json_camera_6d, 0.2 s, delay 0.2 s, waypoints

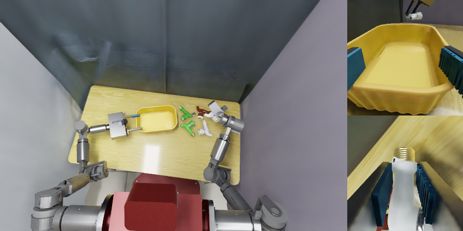R 260 -29 1155, 12 -16 98, 61 79 5, 23. L -202 38 1123, 96 -17 22, 25 89 -38, 74. Camera 1124, 1 -39 -92
{"right": {"position": [0.260, -0.029, 1.155], "rotation": [0.784, -0.590, -0.194, 0.608, 0.792, 0.049], "gripper": 0.023}, "left": {"position": [-0.202, 0.038, 1.123], "rotation": [0.135, -0.418, -0.898, 0.246, 0.892, -0.378], "gripper": 0.074}}

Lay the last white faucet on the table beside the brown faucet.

{"right": {"position": [0.283, -0.009, 1.167], "rotation": [0.801, -0.565, -0.196, 0.579, 0.816, 0.012], "gripper": 0.000}, "left": {"position": [-0.203, 0.040, 1.127], "rotation": [0.170, -0.412, -0.895, 0.238, 0.899, -0.368], "gripper": 0.074}}
